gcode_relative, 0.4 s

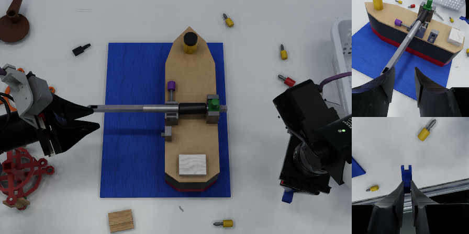R 192 -207 78, 17 -6 -98, -28 -96 1, 10. L 286 152 142, 42 -90 -13, -89 -44 13, 29. Camera 4 4 860, 37 0 -93, 2 -100 1

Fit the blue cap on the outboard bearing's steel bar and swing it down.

T1 G91 G1 X38.2 Y30.5 Z52.8 A-0.1 B-8.4 C7.0 S0.0
T2 G91 G1 X0.0 Y0.0 Z0.0 A0.0 B0.0 C0.0 S29.2
